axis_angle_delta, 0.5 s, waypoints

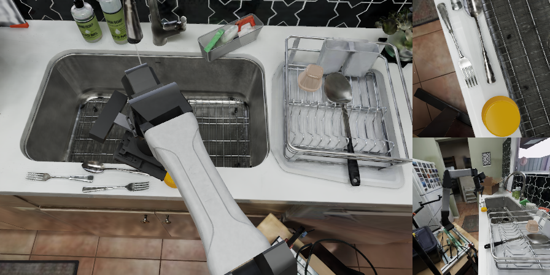R 380 -93 425, 32 17 -93, 46 -89 -1, 53. Camera 150 0 1001, 33 -31 -89, -69 -73 0

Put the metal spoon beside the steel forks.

position: 0.0 0.1 -0.3; rotation: 0.81 0.03 0.58 0.7; gripper: 5.4
